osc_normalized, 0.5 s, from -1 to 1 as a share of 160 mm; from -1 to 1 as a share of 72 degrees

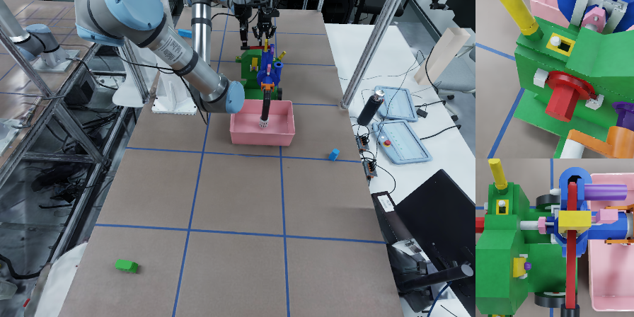R 394 -41 395, 9 1 -100, -2 -100 -2, 45. L 493 185 254, 4 -38 -92, -93 -35 11, 34. Camera 420 -1132 1012, -3 57 -82, 100 5 0

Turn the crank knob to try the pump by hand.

[0.000, 0.000, 0.000, 0.000, 0.000, 0.000, -0.03, 0.005, -0.034, -0.086, -0.055, -0.053, -0.161, 0.20]
